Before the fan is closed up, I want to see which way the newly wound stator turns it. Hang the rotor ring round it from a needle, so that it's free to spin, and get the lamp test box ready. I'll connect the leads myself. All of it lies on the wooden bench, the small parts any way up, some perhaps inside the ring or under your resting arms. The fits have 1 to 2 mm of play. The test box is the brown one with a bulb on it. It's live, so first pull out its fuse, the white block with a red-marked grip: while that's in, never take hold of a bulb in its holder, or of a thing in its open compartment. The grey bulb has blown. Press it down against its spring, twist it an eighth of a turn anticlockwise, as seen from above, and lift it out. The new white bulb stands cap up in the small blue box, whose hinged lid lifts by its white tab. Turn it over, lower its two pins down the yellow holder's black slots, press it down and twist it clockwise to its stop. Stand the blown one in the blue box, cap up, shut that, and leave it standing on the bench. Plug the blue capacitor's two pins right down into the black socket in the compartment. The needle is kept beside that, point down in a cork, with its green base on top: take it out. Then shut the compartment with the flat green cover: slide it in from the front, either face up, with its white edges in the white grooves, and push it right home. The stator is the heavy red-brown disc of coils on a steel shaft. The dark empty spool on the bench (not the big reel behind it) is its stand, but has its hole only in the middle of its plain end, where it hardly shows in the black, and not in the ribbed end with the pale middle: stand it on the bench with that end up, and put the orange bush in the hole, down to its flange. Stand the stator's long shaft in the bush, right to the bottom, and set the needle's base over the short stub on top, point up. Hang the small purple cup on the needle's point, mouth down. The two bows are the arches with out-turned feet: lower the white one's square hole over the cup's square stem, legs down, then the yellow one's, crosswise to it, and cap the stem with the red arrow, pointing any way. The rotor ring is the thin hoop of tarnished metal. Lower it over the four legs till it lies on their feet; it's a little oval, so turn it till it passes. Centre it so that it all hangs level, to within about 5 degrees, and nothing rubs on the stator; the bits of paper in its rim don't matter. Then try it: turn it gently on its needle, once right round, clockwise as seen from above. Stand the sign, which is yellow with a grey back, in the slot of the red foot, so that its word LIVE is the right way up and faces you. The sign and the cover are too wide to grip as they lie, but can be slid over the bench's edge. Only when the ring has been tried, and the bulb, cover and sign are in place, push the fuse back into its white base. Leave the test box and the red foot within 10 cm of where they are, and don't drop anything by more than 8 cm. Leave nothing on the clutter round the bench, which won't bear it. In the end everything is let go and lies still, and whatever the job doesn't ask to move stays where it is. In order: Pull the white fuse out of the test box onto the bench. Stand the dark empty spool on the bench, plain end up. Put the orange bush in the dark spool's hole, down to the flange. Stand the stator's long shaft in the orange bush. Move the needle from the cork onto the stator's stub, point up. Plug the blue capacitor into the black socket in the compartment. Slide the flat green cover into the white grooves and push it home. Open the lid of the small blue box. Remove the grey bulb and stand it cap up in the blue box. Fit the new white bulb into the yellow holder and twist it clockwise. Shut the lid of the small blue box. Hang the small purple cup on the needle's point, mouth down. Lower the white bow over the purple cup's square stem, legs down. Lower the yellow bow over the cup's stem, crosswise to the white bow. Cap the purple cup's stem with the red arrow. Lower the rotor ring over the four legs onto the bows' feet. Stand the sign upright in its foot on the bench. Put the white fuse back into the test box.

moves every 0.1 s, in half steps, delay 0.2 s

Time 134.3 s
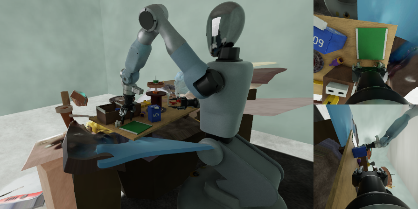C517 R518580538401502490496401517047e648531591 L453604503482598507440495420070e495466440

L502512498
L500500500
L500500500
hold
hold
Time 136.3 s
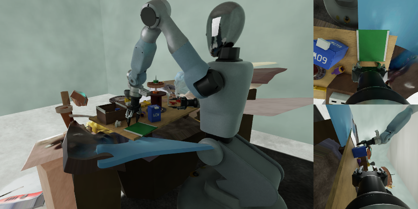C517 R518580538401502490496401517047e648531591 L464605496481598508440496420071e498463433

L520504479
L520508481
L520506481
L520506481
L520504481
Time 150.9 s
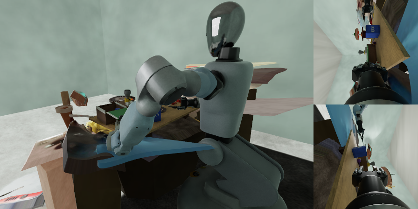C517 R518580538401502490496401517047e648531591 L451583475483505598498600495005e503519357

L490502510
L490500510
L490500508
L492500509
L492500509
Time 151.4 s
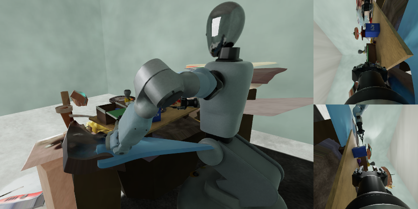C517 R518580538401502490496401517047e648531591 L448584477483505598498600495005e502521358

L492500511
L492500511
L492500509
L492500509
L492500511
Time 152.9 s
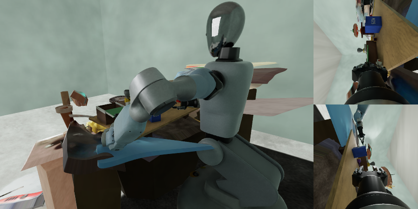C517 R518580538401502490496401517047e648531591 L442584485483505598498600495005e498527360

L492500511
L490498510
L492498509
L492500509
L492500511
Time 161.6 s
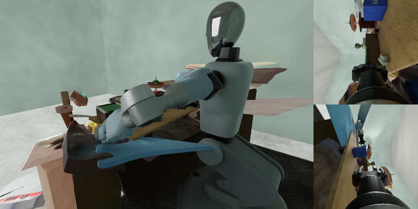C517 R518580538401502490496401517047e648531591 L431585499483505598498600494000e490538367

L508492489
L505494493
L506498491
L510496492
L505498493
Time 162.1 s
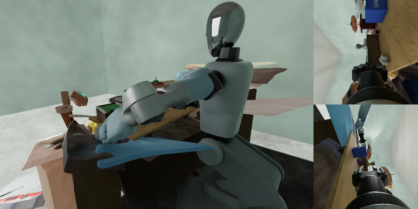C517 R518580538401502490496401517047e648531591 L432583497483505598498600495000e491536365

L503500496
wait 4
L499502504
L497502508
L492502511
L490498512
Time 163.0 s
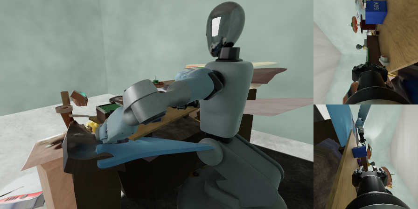C517 R518580538401502490496401517047e648531591 L433584496483505598498600494000e492535365

L490494512
L490494512
L488494512
L490494512
L490492512
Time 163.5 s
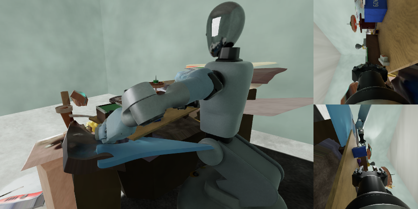C517 R518580538401502490496401517047e648531591 L431584499483506598499600494000e490537366

L490494510
L491492506
L493492505
L500500500500500500500
hold
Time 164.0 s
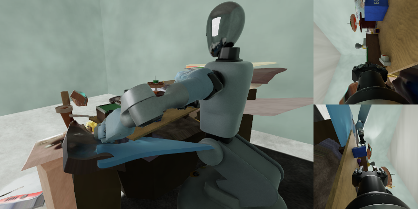C517 R518580538401502490496401517047e648531591 L430584500484506598499600494000e490538367

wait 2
R491500480502492498460 L508494489
R481500458505484497460 L516488479
R476498441507478495465 L520492477
R476502434507476495484 L521498484
R476502441505478497500 L521502488498502500500
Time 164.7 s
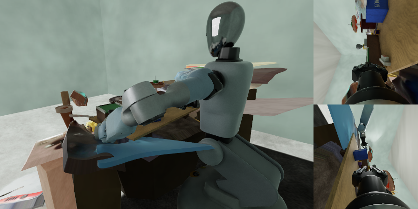C517 R514581528403506478491401513001e641530592 L433583496483506598499600494000e492536365

R480512443507482495500 L512502492
R480520441511486494500 L504500499
R483520440512488492500
R476510443512494490500
R469498449512498488500e445502502
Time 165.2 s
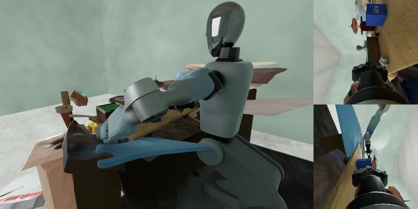C517 R508585513407514466484401503000e627528595 L435583495484506598499600493000e493534364

R470490452510498490500e451502501
R476490463509500494500
R486494475505500497500
R487496481503500496500
R486498485505500495500
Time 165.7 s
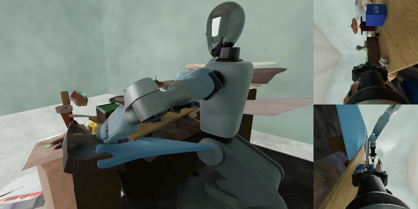C517 R502585504409524468476403495000e616528595 L435583495484506599499600493000e493534364

R487494483
R488492488504500499500e488506500
R492498490
R494496489502500498500
R494498491
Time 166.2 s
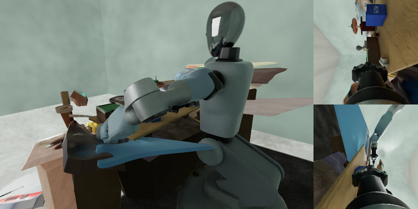C517 R499584501409528469474404491000e611528594 L435583495484506599499600493000e493534364

R492496490503500496500
R493498493
R497494495
hold
hold
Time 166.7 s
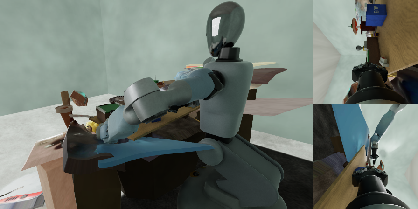C517 R498584499410530469472405490000e609527594 L435583495484506599499600493000e493534364

hold
R496492509
R492484519
R490466521
R493454517
R493446515
R491448517
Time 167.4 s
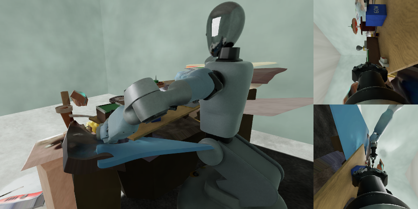C517 R496579502410530469471405490000e613523594 L435583495484506599499600493000e493534364

R488452522
R487454526
R484458534
R481460539
R477468545
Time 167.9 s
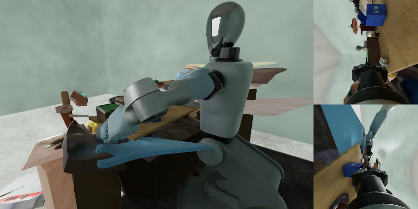C517 R494567508410530468471405490000e622516594 L435583495484506599499600493000e493534364

R479474545e531498498
R486486532e520504500
R487490528
R487496526
R486496530
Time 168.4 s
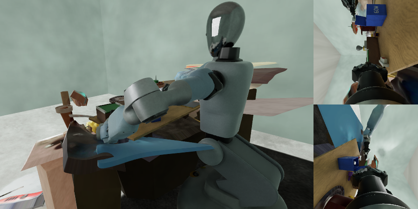C517 R490562516410530468472405490000e628515593 L435583495484506599499600493000e493534364

R487498524
R493498517
R493498515
R493500515
R493502515
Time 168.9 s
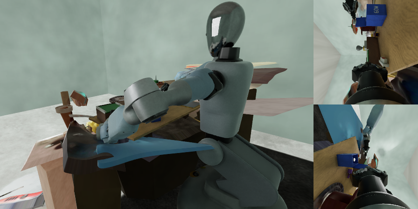C517 R488562520410530469472405490000e629515593 L435583495484506599499600493000e493534364

R493502515
R495502515
R495502513
R496502509
R499502504
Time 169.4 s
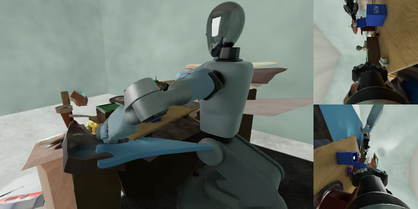C517 R487562522410530469472405490000e630515593 L435583495484506599499600493000e493534364

R500500502
hold
R513492508 L492506486
R526484511 L482510474498498500500
R535478511 L484512479
R535476509 L492506490
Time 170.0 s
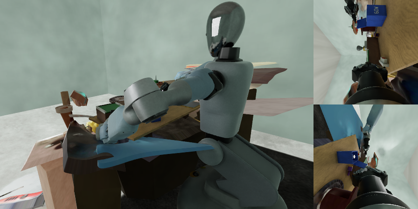C517 R490560524410530469472405490000e634514592 L433584493484507598499600493000e493533364

R521474510509496496540
R506472509518494493540
R495458513526494491540
R494454519531494487540
R489448516535494488535
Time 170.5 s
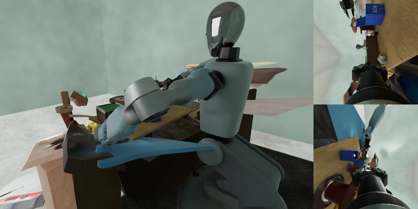C517 R494554526414541470465410476046e640508589 L433584492483507598499600492000e493533364

R485452516535494488523
R480458510535494486509
R477464512533498486500
R472468507533498486500
R469474504533498486500
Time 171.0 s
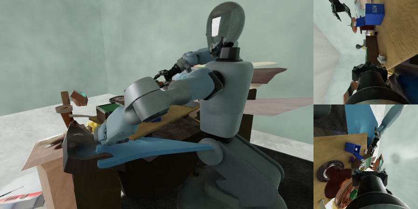C517 R490547528423561483455427448075e632492584 L433584492483507598499600492000e493533364

R461478503534498484500
R457482504534498484500
R448488505533498486500e414446458
R446496506533500486500e411454453
R439506513533500488500
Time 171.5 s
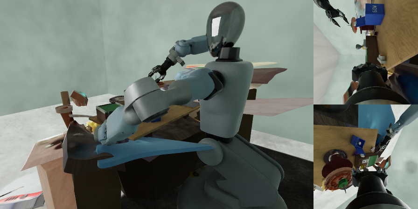C517 R480546528433575503446455429075e614477574 L433584492483507598499600492000e493533364

R431514520532500492500
R450512519521502496500
R455518522519504495500
R447522531523504498500
R448528527523504498500
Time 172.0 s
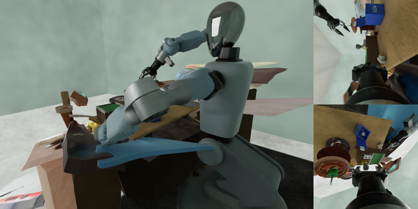C517 R466550532438576521444476421075e595471564 L433584492483507598499600492000e493533364

R470518519513504498500e458516494
R473512511513504496500e458518494
R468512508515504497500
R467510502515502497500
R476508510513502496500
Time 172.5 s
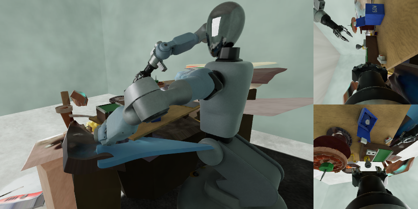C517 R457555536441573535441490420075e583472559 L433584492483507598499600492000e493533364

R482506509511502498500e471524503
R485506505509502498500e472530511
R486508497505502497500
R486504499505500497500
R487504502506500499500e479522504
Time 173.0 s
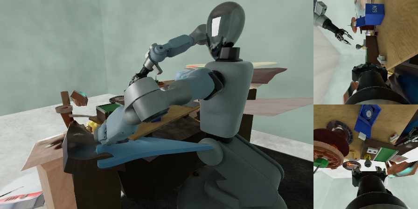C517 R453557537444571542439498421075e575475557 L433584492483507598499600492000e493533364

R489504504506502499500e478528510
R491508496503502496500
R490504498
R494502499
Re494514509
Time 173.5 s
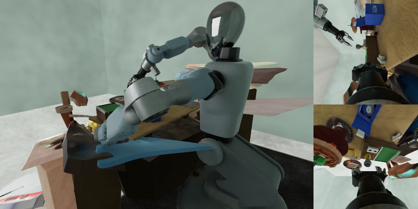C517 R451558538445570545439503421075e571479556 L433584492483507598499600492000e493533364

Re496512509
hold
hold
hold
hold
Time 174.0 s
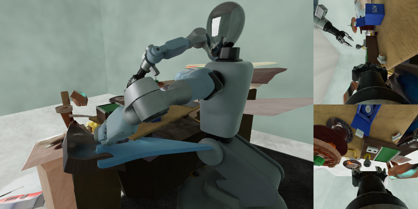C517 R450558538445570545439503421075e570481557 L433584492483507598499600492000e493533364

R493510507
R486520512502500500500
R481530517
R479532516e480544521
R481528517e481550525
R486526510
R486516508
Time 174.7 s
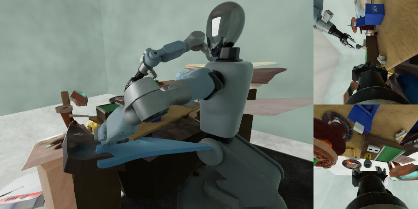C517 R446565542445570546439504421075e567486559 L433584492483507598499600492000e493533364

R489514506
R491514504e491534517
R495510503e492536519
R496510501
R493506503
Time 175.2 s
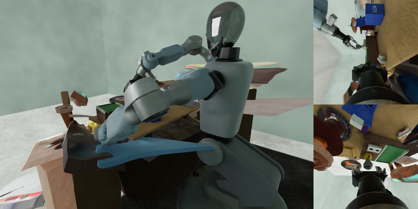C517 R443567543445570546439504421075e564492562 L433584492483507598499600492000e493533364

R493508505
R493510503e494524509
R496508501e496526511
R500506500
hold
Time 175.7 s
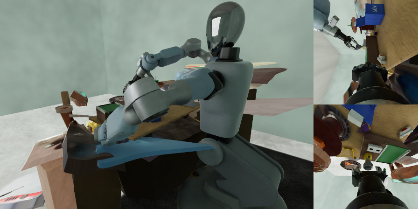C517 R442569544445570546439504421075e563496563 L433584492483507598499600492000e493533364

R500500500500500500460
R500500498500500500460
R500500500500500500460
R500500500500500500460
R500500500500500500460
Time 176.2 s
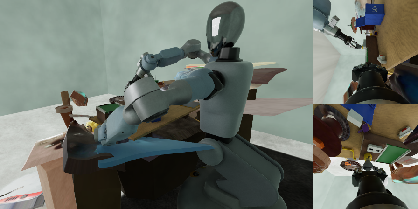C517 R442569544445570546439503421049e563497564 L433584492483507598499600492000e493533364

R500500500500500500460
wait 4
R500504500
R500508500
R500510498500488500490
R500510498500478500490
R501508496500468500490e537520543
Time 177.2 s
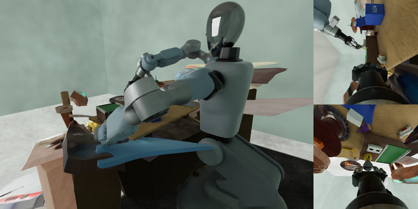C517 R442569544444570544441504419049e565498566 L433584492483507598499600492000e493533364

R501508496500462498490e542522546
R503508496498462500490
R503506496498462500490
R503506496498462498490
R503506496500462498490
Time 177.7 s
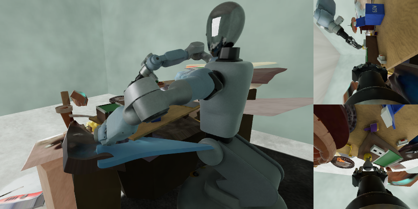C517 R443569542431569521474504403049e575501576 L433584492483507598499600492000e493533364

R504506499500462498490
R504508499498462498490
R504506501498466498490
R504506501498468498490e514478499
R504502503498482498490e506464487
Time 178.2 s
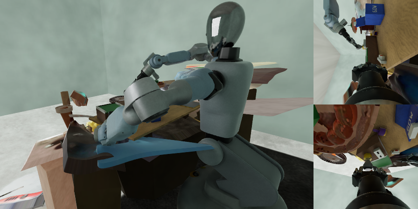C517 R444569541428569499506504400049e582502580 L433584492483507598499600492000e493533364

R503496505
R502494502
R502496500
R502494500e501466484
R502492500e500460480
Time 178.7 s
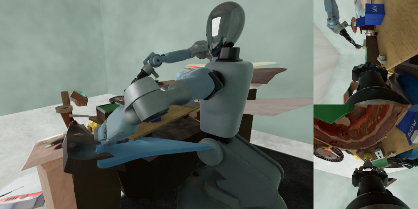C517 R445568541429570492514503401049e584497579 L433584492483507598499600492000e493533364

R502490500
R502490500
R502490500
R500486500e503474486
R500488500e501470484
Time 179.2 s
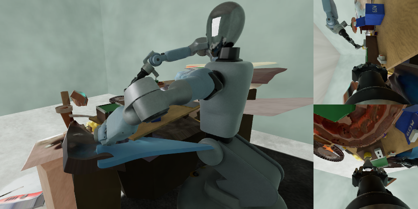C517 R445566541429570492514504401049e584492576 L433584492483507598499600492000e493533364

R500492500
hold
hold
hold
hold
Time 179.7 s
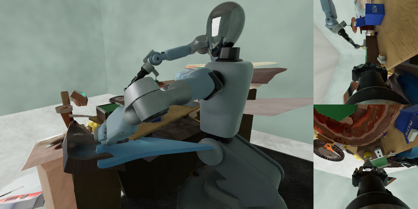C517 R445565541429570492514504401049e584489575 L433584492483507598499600492000e493533364

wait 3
R500484500
R500470500
R508448514491500504490
R516434523484502509490
R513454529489504506490e536476503
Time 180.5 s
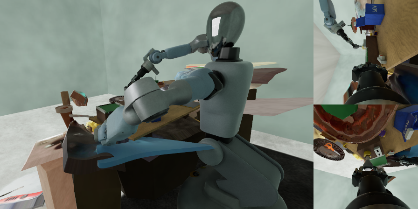C517 R447558542428569489515499401049e588488575 L433584492483507598499600492000e493533364

R522454524482500509490e546480506 L512478514502506500540
R533440539473500513490 L523456529504510501540
R542430561467504514490 L536424549508516501535
R541436544465502514490 L546410559508520499515
R531454532472500511490 L538416558508516501505
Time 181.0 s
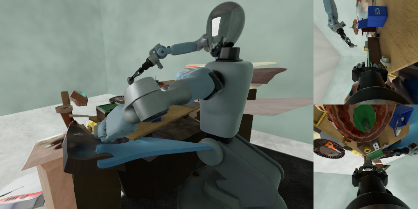C517 R453543550422559477514481403049e599487580 L437577497490506599499600494039e493534364

R524470527476500508490e536510513 L531432551508514501500
R519474518478500508490e529506507 L530442548508512499500
R512482521487502506490 L517460532506508499500
R511486518487502506490 L518462534504508499500
R514484513480500507490 L519456542504508499500
